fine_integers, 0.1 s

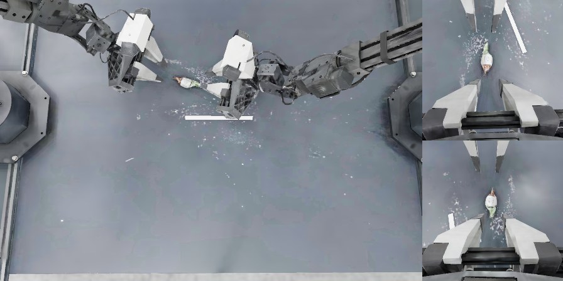R 74 21 40, 23 81 -54, 96 -27 1, 26. L 95 129 40, -19 -69 -70, -97 26 2, 27. Camera -235 16 815, 23 0 -97, 0 -100 0
7420,2095,3971,-18667,-14207,-10293,2592,9459,12863,4044,14906,-19270,6063,2722

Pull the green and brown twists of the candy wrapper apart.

7479,2714,3352,-18879,-13998,-10423,2554,9574,11959,3481,14658,-19448,5946,2602
